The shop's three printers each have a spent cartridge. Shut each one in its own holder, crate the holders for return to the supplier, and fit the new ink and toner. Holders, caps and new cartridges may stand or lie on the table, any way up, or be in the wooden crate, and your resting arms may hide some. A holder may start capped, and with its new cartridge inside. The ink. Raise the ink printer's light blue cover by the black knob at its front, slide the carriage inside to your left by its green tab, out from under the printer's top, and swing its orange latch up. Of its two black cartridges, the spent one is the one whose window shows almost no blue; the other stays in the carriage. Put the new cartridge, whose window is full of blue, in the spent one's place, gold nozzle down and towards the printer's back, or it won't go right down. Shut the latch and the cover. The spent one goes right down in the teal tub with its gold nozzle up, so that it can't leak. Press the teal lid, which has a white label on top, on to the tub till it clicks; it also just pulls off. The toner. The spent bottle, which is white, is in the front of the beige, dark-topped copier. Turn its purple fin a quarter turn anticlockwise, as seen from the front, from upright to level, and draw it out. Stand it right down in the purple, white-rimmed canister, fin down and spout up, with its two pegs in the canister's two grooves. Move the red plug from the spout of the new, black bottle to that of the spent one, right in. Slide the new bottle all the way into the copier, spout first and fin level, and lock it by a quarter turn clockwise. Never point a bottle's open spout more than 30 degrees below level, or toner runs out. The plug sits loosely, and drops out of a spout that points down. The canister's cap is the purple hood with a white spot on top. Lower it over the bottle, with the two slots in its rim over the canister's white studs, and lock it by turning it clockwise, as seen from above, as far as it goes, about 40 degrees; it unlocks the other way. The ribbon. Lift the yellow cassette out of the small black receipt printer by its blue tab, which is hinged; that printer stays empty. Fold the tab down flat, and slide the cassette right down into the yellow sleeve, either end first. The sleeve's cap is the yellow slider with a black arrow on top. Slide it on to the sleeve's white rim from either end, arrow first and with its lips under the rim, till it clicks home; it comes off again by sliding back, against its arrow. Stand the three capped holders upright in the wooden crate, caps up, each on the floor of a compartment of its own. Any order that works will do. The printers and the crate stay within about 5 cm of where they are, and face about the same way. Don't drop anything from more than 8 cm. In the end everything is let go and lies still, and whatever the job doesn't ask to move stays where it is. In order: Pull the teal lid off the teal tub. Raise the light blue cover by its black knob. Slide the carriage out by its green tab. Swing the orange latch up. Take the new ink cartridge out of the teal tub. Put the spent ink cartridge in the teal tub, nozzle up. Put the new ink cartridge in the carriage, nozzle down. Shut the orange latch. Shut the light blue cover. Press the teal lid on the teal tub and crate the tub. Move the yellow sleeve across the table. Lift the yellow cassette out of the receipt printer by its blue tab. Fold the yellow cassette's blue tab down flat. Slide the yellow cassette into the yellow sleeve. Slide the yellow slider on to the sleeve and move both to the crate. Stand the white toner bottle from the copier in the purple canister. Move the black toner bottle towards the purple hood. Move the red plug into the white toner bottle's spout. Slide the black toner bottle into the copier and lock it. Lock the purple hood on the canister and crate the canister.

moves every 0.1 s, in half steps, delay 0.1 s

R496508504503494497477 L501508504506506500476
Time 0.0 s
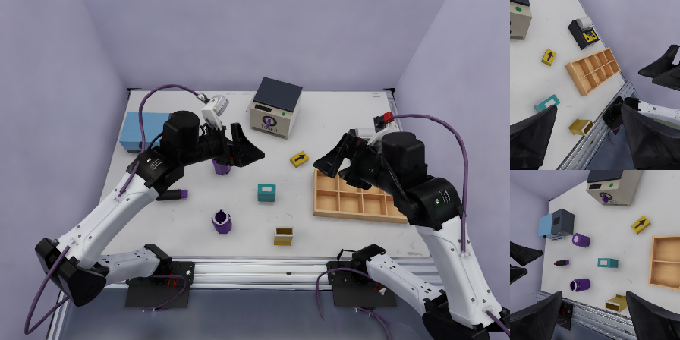C562 R541663339456554572580560504086 L496663352580535548558438448086

R490518507506486497477 L500518508511512500476
R481532512510474493483 L501532513521522502482
R471536519517464492500 L507534516531532501500
R465536524527456491500 L511532517542540498500
R461534529533450491500 L515532516547546497500
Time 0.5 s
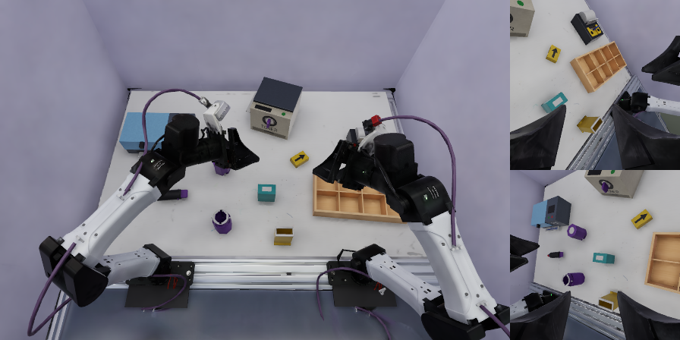C562 R539671339451557566582557511063 L495670353582536544557442442062

R461534529537448493500 L514540515551550496500
R461528529540446493500 L515542513554552496500
R462522527540450496500 L517552509553548494500
R465518524537452495500 L517560503550546494500
R468514522535458497500 L517562498545542493500
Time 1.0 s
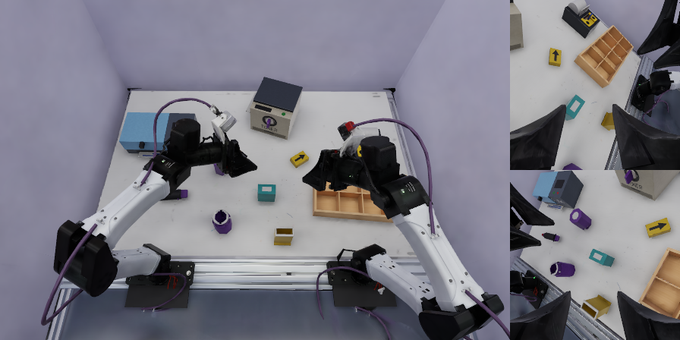C562 R534682342437554557578549540063 L495684356590531531543455421062

R471512522533460497500 L514562498544538491500
R471514519533460497500 L511562498543536493500
R473518520530460497500 L511564498543534493500
R480510516526470498500 L510536499536526491500
R478510515524470499500 L510538499536526491500
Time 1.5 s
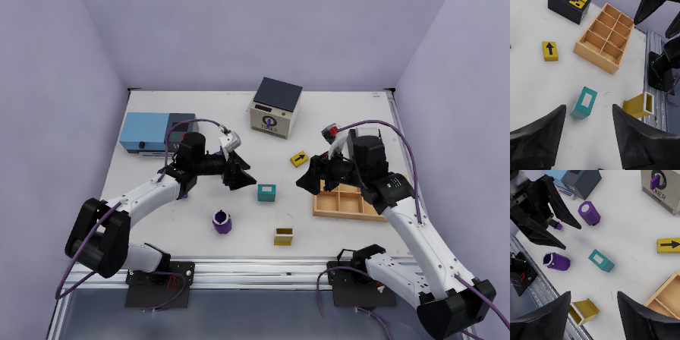C562 R530688344428550548568540561063 L496702355594528519528468409062

R477510513526468498500 L510544499536528491500
R474518513526464498500 L509562497537530493500
R479514509521472499500 L506552497528524495500
R476520509523468498500 L506550495528526495500
R471522510526462498500 L506546497534528493500
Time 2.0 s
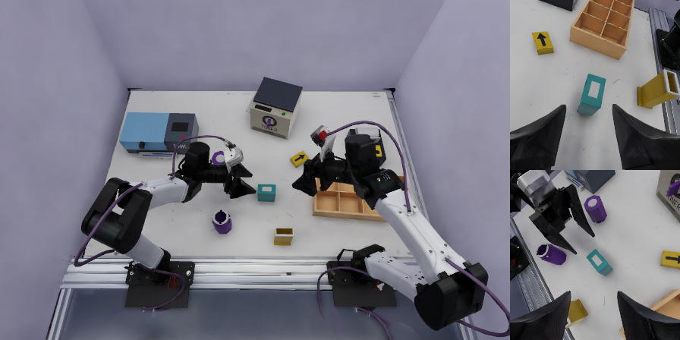C562 R527694346423549540559533574063 L497715354596526511517479404062

R471520510526464498500 L506544497531526492500
R470532512527458497500 L503558492527526494500
R466534510530452497500 L503556489527526494500
R461538512533446497500 L503554489530526491500
R459546512533444494500 L502560484527526491500
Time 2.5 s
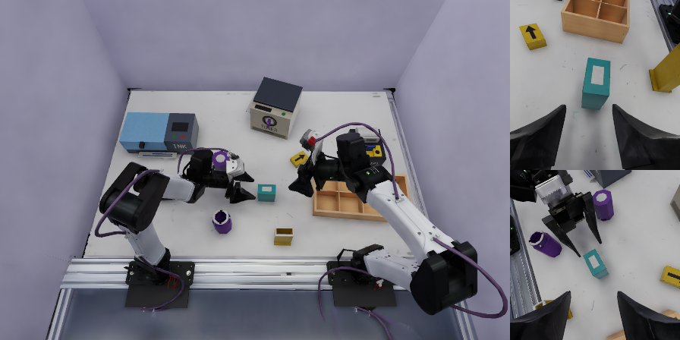C562 R524701349418549529545523587063 L497727354597526504506490401062

R456548511534442495500 L500536486521522491500
R454544510535442497500 L503510492519518491500
R463524510530454502500 L504488496516514491500
R463512510527464505500 L504484496513510490500
R461498512525474509500 L504486496509510492500
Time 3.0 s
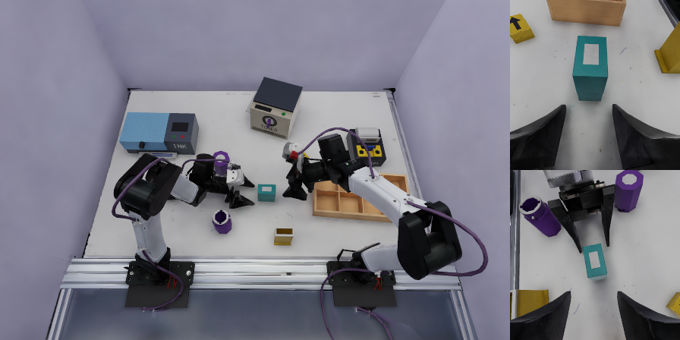C562 R519715350416554510520512597063 L497735352597525499499498400062

R459498512521478511500 L503488494507508493500
R460500510517482509500 L502492493503508494500
R466502507513486507500 L500494497
R472502505510488507500
R476502504510488507500
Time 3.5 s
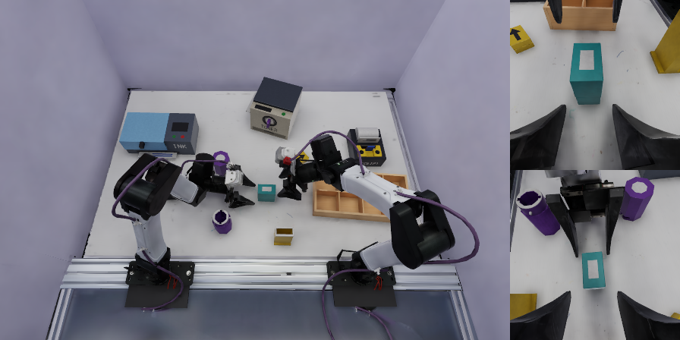C562 R514718351415552507511504599063 L497733352598522496495501400062

R479504504507490507500
R479506501505490506500
R479506498505490506500
R482502495505490506500
R487498495503492506500
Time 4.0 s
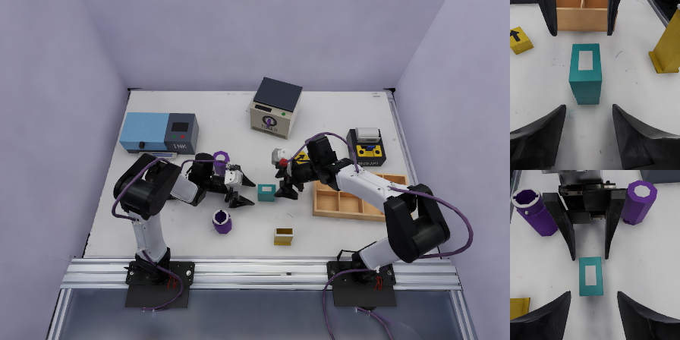C562 R511720352415552506508501600063 L497733352598521495495501400062

R490496495503494506500
R492498494501494504500
R492496494501494504500
R492498491500494506500
R492498491500494506500
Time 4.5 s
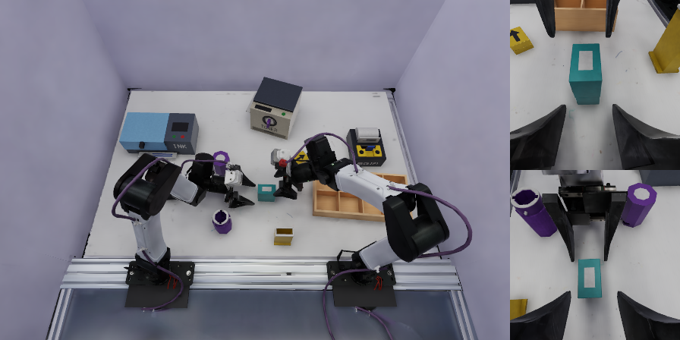C562 R511720353414551506507500600063 L497733352598521495495501400062

R493498493498496504500
R496498496
hold
hold
hold
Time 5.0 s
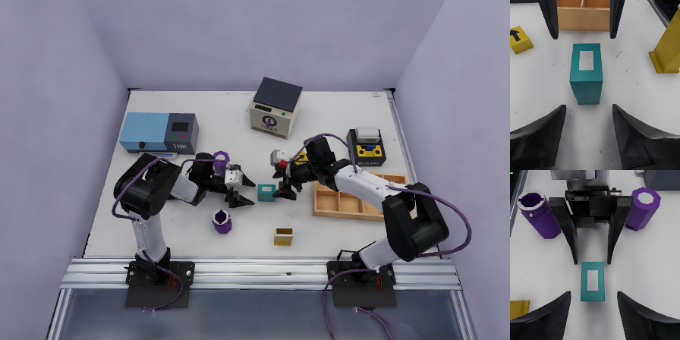C562 R510720352413549504505500600063 L497733352598522495495501400062

hold
R493512501 L514508498
R484522501 L526516495
R484522501 L524516496
R484524501 L530510499
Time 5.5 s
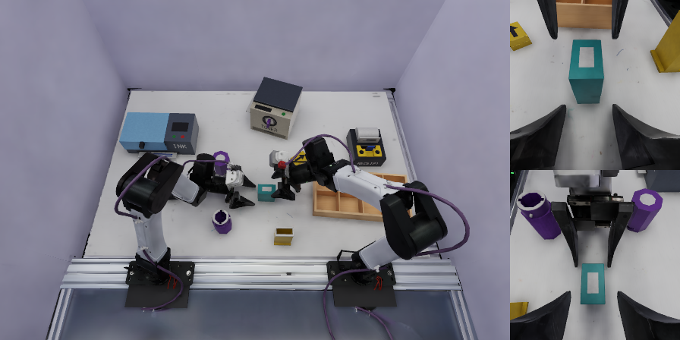C562 R508721351413549502503500600063 L498736351597523495495499400062

R487520507 L530502505506498497500
R486520508 L530504505506496497500
R491518508500506497500 L523502503
R493516510502506496500 L514502500
R495514513503508497500 L508502500
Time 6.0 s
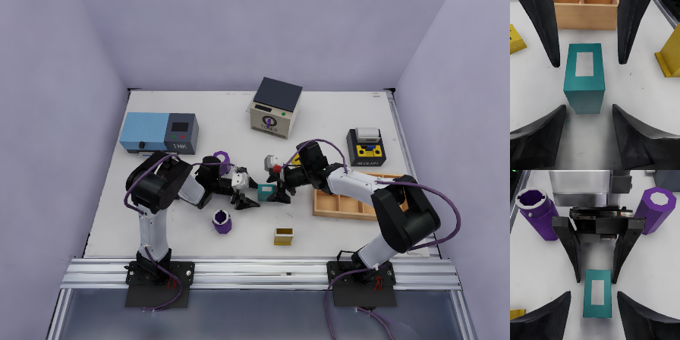C562 R505725350412548500501501600063 L502737351598522495495501400062

R494518511502508496500 L506502500
R493520510502508496500 L506502500
R494520511502508496500 L506502497
R498514510502508496500 L504502499
R502510511502508496500 L503502497
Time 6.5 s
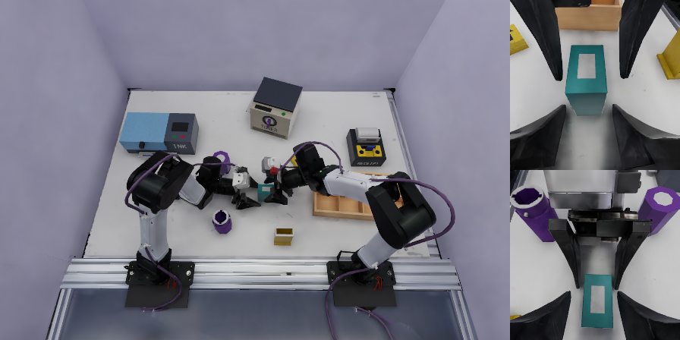C562 R503727350412548500501500600063 L503737352598522496496501400062

R504506510502508496500
R504506510500508494500 L499502499
R505506509500508494500 L497502497
R505506509499508496500 L497502497
R504506507499506496500 L497502497
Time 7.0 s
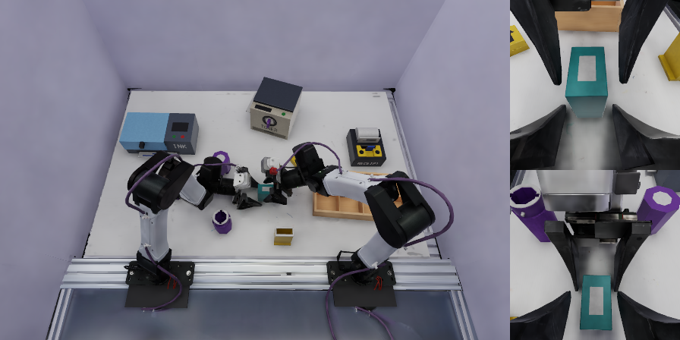C562 R503727351412548501502500600063 L503737352598522497497501400062

R503504506 L497502497
R503502503 L497502497
L499502496
L499502496
L497502497
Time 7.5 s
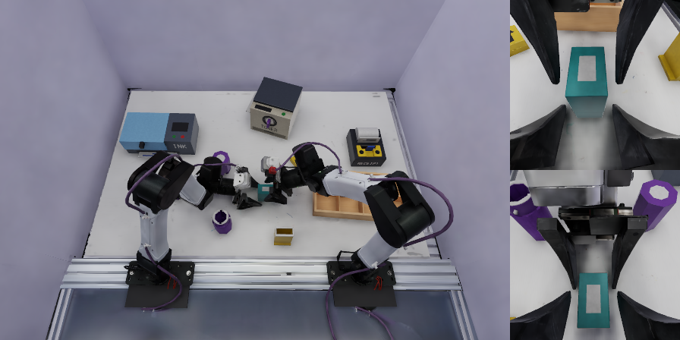C562 R503728352413550503504500600063 L503737352598522497497501400062

L499502496
L499502496
L497502497
hold
hold
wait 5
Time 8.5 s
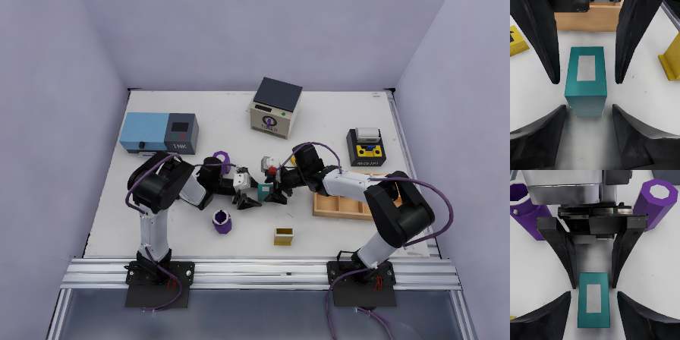C562 R504728351413550503504500600063 L503737352598521497497502400062

hold
hold
hold
R499496501501500501460 L500502497499502501460
R499496501501500501460 L500502497499502501460
R499498501501500501460 L500502503501500501460
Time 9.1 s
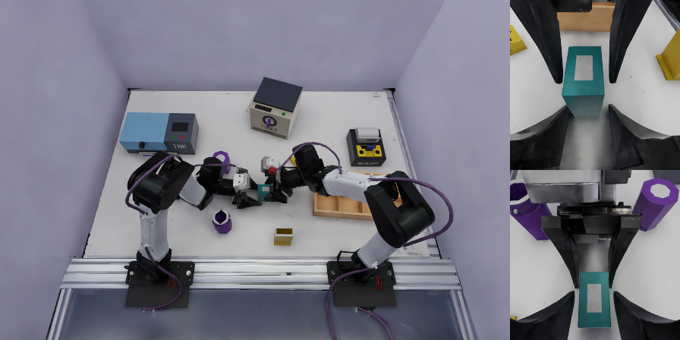C562 R504728351414550503504501600044 L503737351598521496496501400043

R499498501501500501466 L500502506501498501466
R499496501501500501466 L500502506501498501466
R499496501501500501466 L501502504500498503466
L501502504
L500502506
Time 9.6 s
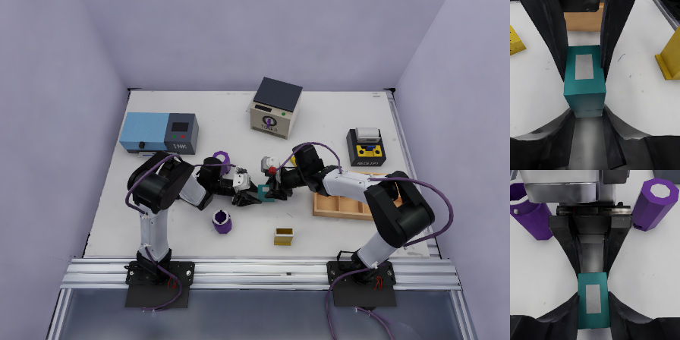C562 R504728351414550503504501600035 L503737351598521496495501400034

L501502504
L501502504
L501502504
L501502504
L501502504
R500494503 L500502503500500500490
R503490503 L500500500
R503484503
R501480501
R501474501
R501468501
R500462500
R500456503
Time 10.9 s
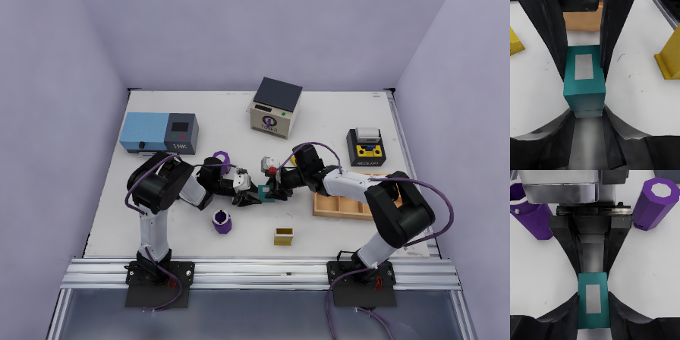C562 R504728351414551503504502600035 L503737350598522495495501400034

R497450506
R496446507 L497500506
R495444510506500503490 L497502506
R495454510506500503490 L498500507
R500478503 L498500507
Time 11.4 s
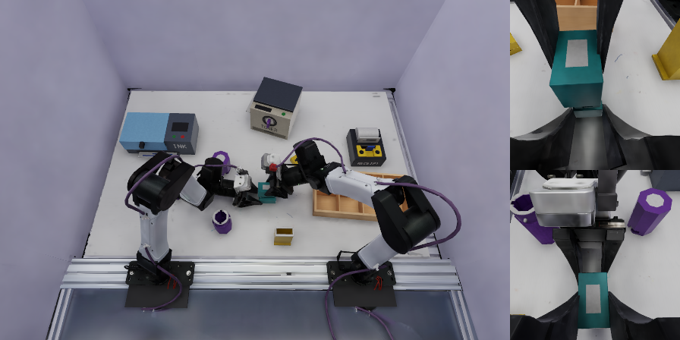C562 R504722351413550503504500600035 L504737350597522494494501400034

L497500506
R503500497 L498500507
L497500506
L498500504
hold
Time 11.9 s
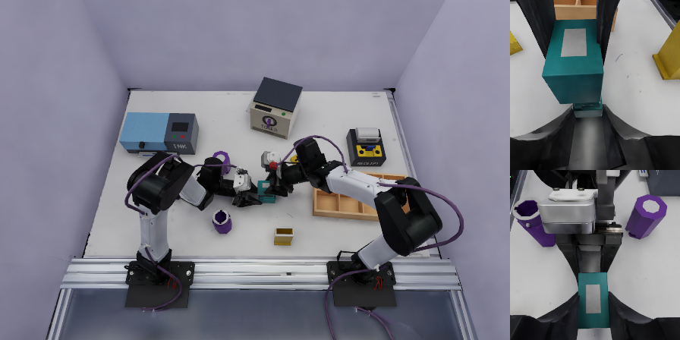C562 R503721351413549503504500600035 L503737350597522494494501400034

hold
hold
hold
hold
hold
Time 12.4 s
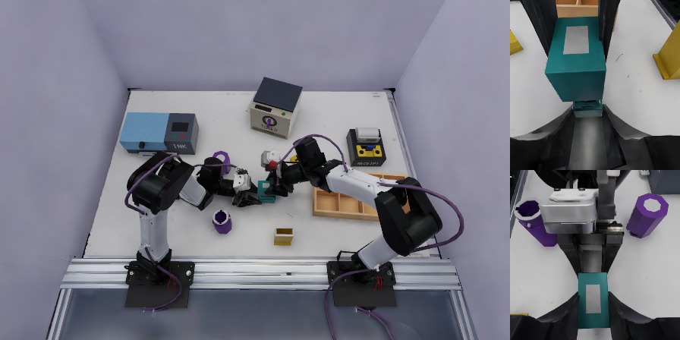C562 R504721351414550503504501600035 L503737350597522494494501400034

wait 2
L499500501
L499500501500500500528
L500500500500500500528
L500500500500500500527
L500502492
L503502489
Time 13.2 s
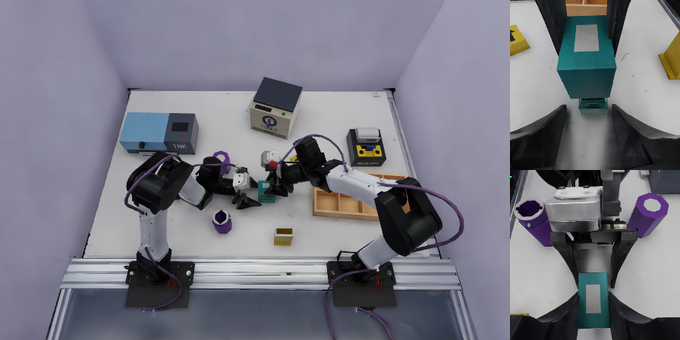C562 R504721351414550503504501600035 L503737352598522497497502400061

L503502489
L502502490
L500502492
L500502492
L500502492
L500502492
L500502492
L500502492
L500502494
L500500494
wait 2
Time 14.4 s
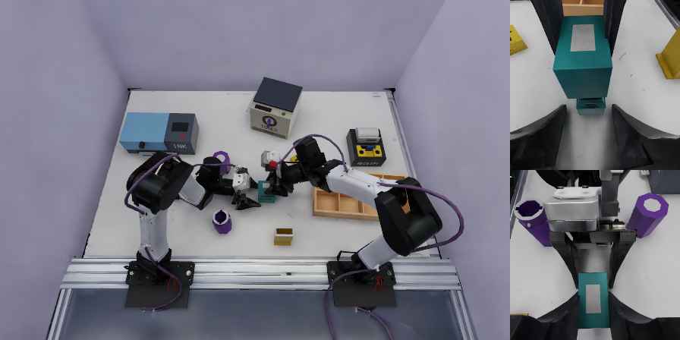C562 R504721351414550503504501600035 L503737351598522496496501400061

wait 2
R500480503 L490494501
R500462503 L479488504
R498444524500506500490 L469482505
R499436540497512497490 L462476506
R502458534493514496490 L467476506
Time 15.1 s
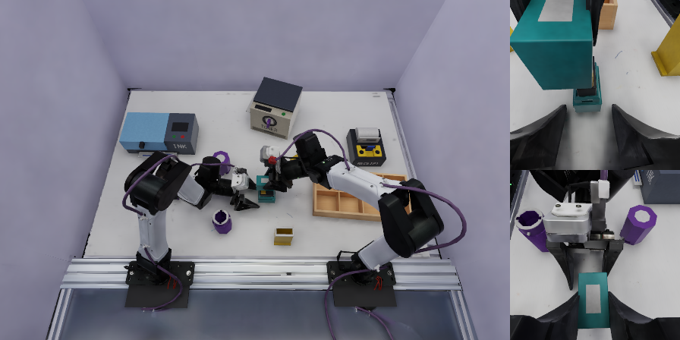C562 R502714355413548505504497600035 L501737350597522494494500400061

R503488547489518494490 L481476507
R505522555483524491490 L493478507507500496500
R501534571480526491490 L498478510507500496500
R499556578482528490490 L498478510506498495500
R498568574485526492490 L498476510506498495500
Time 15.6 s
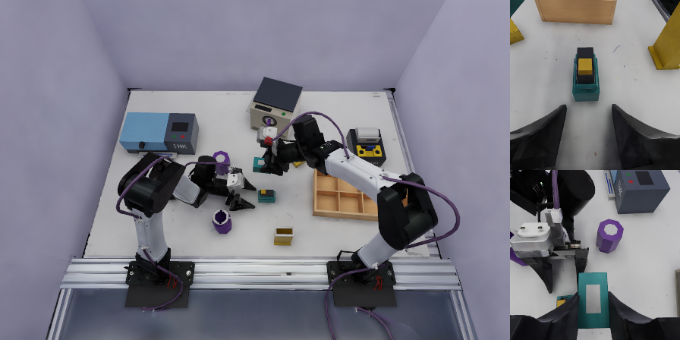C562 R500708367414549514514496599035 L498737350597524494494498400061

R497574566487524495490 L498478510506498495500
R498560551492520497490 L500478511506498495500
R499550545494516500490 L502480511507500496500
R499540537499512501490 L505484509507500496500
R498540532499510501490 L505488506506502497500
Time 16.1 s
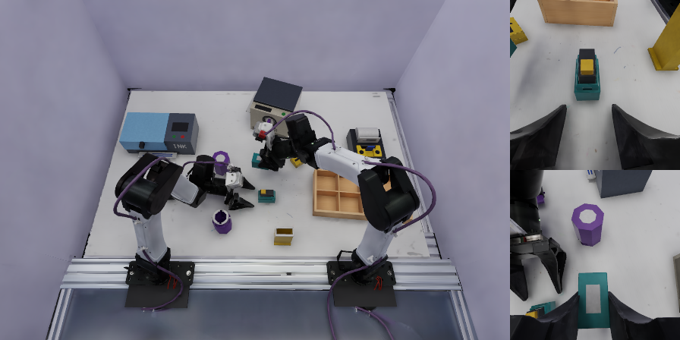C562 R499719376417553520524500597035 L497735350597523495496499400061

R499544528497510500490 L505492506
R501542521494510500490 L504494504
R501538518494508500490 L503494506
R502536514494508500490 L503494506
R502538514494508500490 L504494507
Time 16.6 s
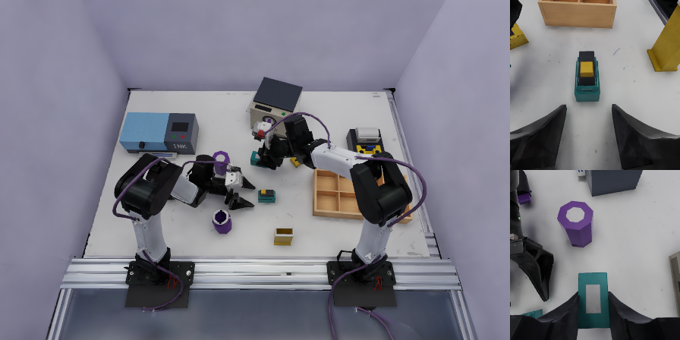C562 R499723379418552524527499596035 L497735350597523495495499400061

R504538513494508500490 L504496507
R505538511493506498490 L503496506
R507534507493506498490 L501500504
R507530504493506498490
R506524503494506500490
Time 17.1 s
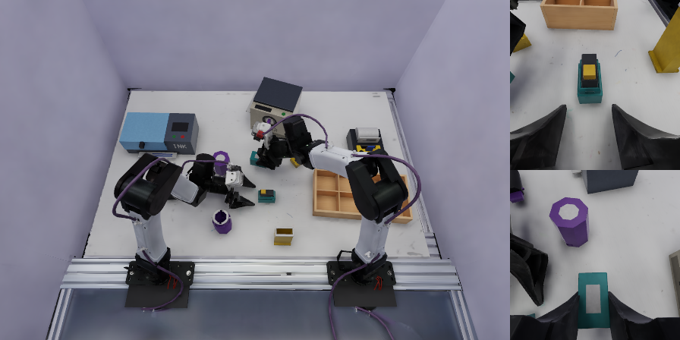C562 R498726381418552525528498596035 L497734351597522495495500400061

R504522502493504498490
R506524500493504498490
R507526499490504498490
R507524499493504498490
R507516499494504500490
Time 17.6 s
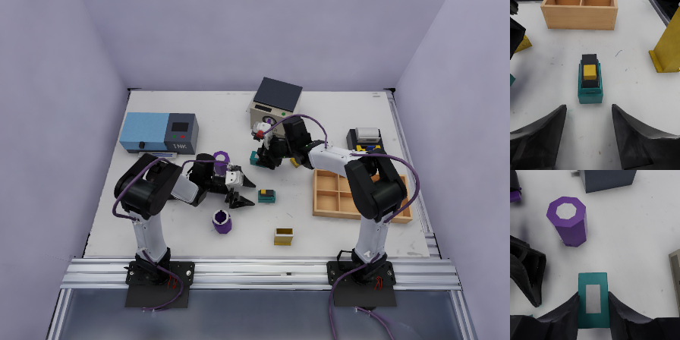C562 R498727382419552525529499596035 L497734351597522495495501400061

R503508497
R502504496
R502506493
R502506493
R502506493
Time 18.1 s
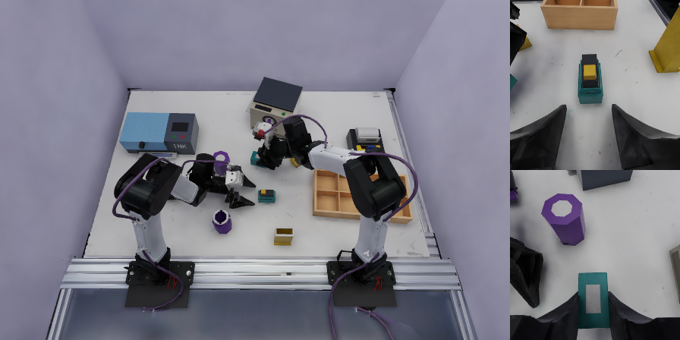C562 R499728382419552526531501595035 L497734351597522495495501400061

R500500497
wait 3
R500508500
R500518500
R500518500
R500524500
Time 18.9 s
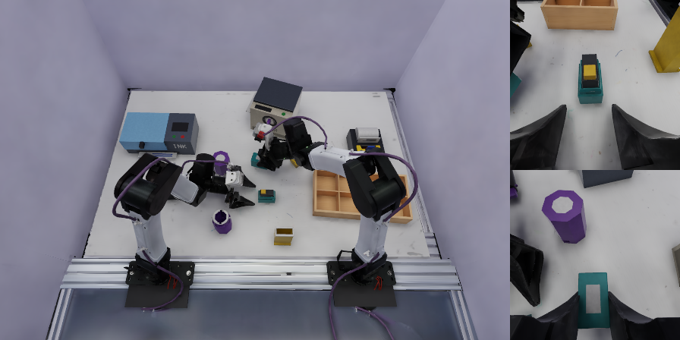C562 R499729381419552526531501595035 L497734351597522495495501400061

R499524501
R499524501
R499520501
R499520501
R499520501
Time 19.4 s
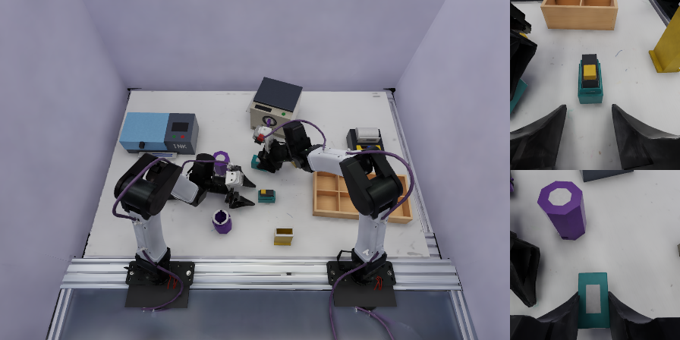C562 R499733381419553526531501595035 L497734351597522495495501400061

R499522501500498500490
R500518500499498499528
R500514500499498499528
R500506500501498499527
R499506501
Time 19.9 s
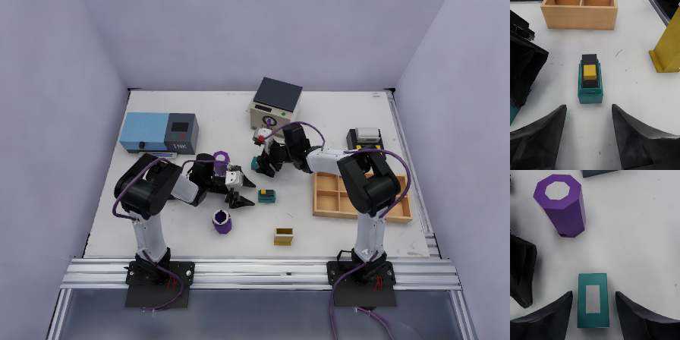C562 R499735381419553525531502595060 L497734351597522495495501400061

R499506501
R500506500
R500506500
R500504500
hold
hold
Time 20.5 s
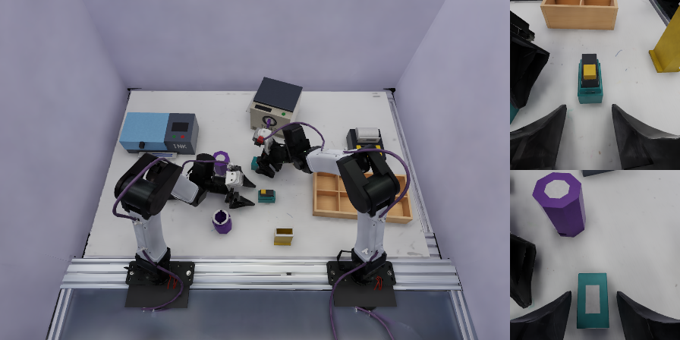C562 R499735381419553525531501595062 L497734351597522495495501400061

hold
hold
R510484496 L493478507500496500500
R521470494 L484458512499492501500
R531456490 L477432516499488501500
R537444484 L471406522499484501500
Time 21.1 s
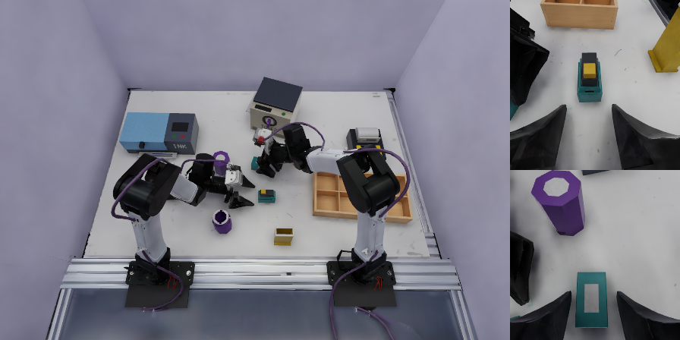C562 R500736382420554526531500595062 L496733351597523496496499400061

R532438481 L473412520499484501500
R518448481 L468418513494482505475
R511468479497496503500 L464428509490482507475
R506484478494496503500 L462426506486480508481
R506488480494496503500 L449426513487474507500
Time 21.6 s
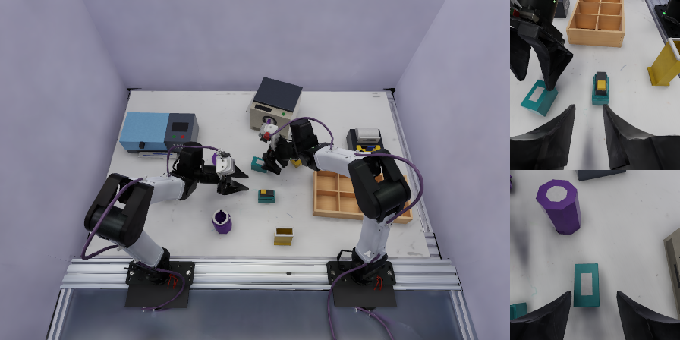C562 R504729382420553527532499595062 L491715355597522505504503400037

R503484483496496501500 L436434516486470508500
R503482486 L434452515484468509500
R502482487 L426474520483464511500
R500482492 L420492523481460512500
R500488497 L430502519483466511500
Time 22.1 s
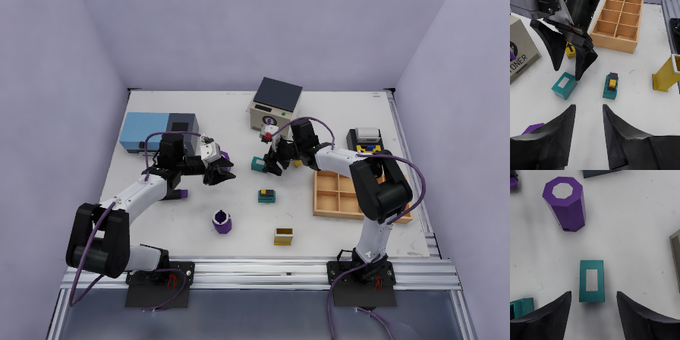C562 R505728380420554525530501595062 L480703360594526521521500402036

L426504523484462509500
R500506500 L426502526487462510500
R500506500 L434498524491466508500
R500506500 L426496529491462508500
R500506500 L423494529491462508500
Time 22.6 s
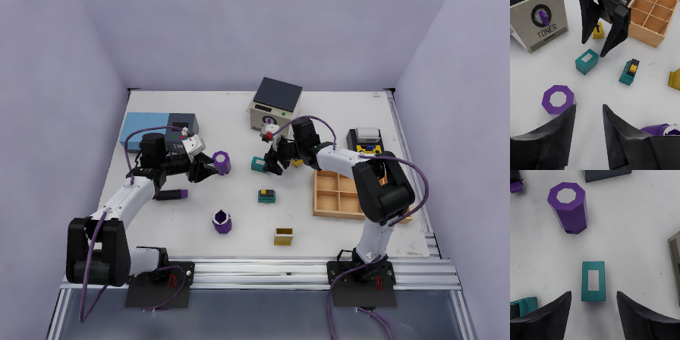C562 R505727379419553525530501595062 L466705365586533539543494410036

R500504503 L431494526493466507500
R499506501 L424490530494462508500
R500504500 L424492530494462508500
R501506501 L434490526494466508500
R500506500 L424490530494462508500
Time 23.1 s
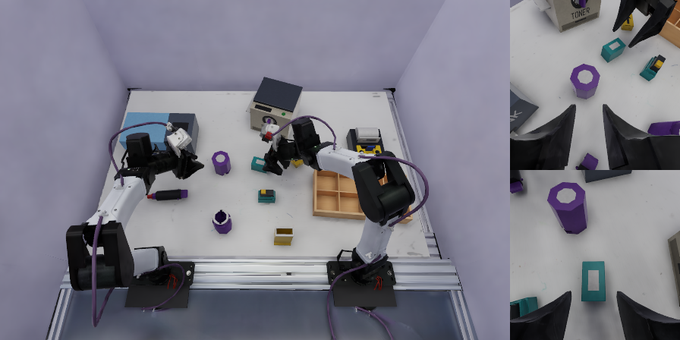C562 R505727379419553525530501595062 L453706371575539554561492421036

R500504500 L421490530494460508500
R499504501 L430490528496464507500
R500504503 L421490530494460508500
L420490532494460508500
L428492529494464508500
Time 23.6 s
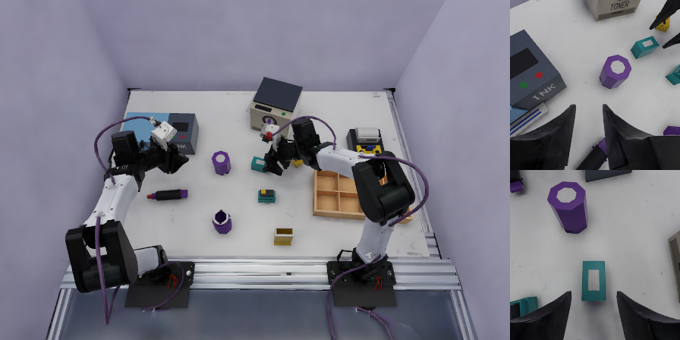C562 R505727379419553525530501595062 L440705376560544567577493436036

L420496532494460508500
L417500531491458508500
L427500528493464507500
L417498531491460508500
L414498534493458510500
